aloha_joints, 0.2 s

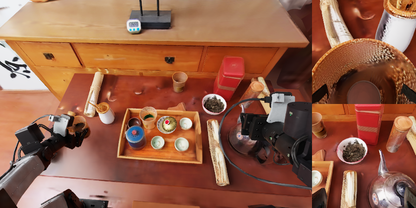R joints 11 50 57 -43 9 7, 280 -282 251, 81 0 -59, 0 -100 0, 79. L joints 33 69 23 1 39 32, 296 374 71, 81 -23 -55, -28 -96 0, 74. Camera 13 -1 698, 56 6 -83, 6 -100 -3
[0.571, 1.197, 0.396, 0.024, 0.677, 0.556, 0.76, 0.194, 0.878, 0.995, -0.754, 0.159, 0.118, 0.80]

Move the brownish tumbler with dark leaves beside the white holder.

[0.593, 1.247, 0.367, 0.074, 0.722, 0.587, 0.71, 0.194, 0.878, 0.995, -0.754, 0.159, 0.118, 0.82]
